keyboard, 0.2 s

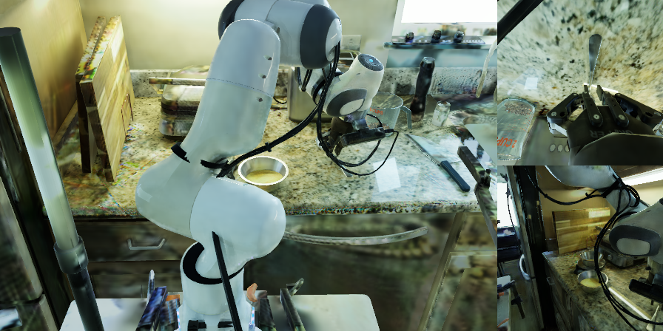R 254 780 1182, -12 95 28, -94 -2 -34, 26. Camera 804, 0 57 82, 100 0 0

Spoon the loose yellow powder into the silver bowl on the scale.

> f3
